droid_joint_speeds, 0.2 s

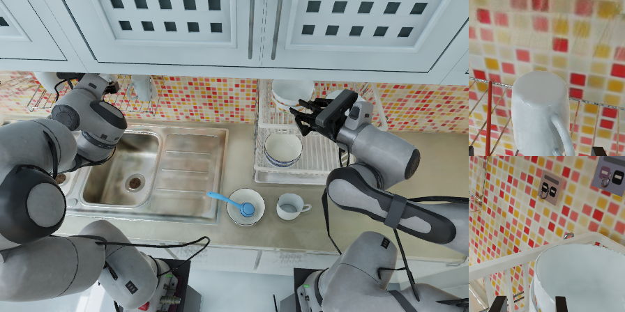R joints 55 -59 -54 -169 -22 188 -40, 462 -162 466, 72 63 -29, 69 -69 22, 35. L joints -39 -18 50 -146 -37 199 44, 585 522 403, 84 23 -50, 26 -96 0, 79. Camera -114 -17 1105, 52 5 -85, 7 -100 -2

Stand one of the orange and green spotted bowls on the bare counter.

[0.04, 0.05, -0.02, 0.03, 0.00, 0.03, -0.01, 0.61, -0.15, 0.01, 0.16, 0.01, 0.10, 0.04, -0.07, 0.11]
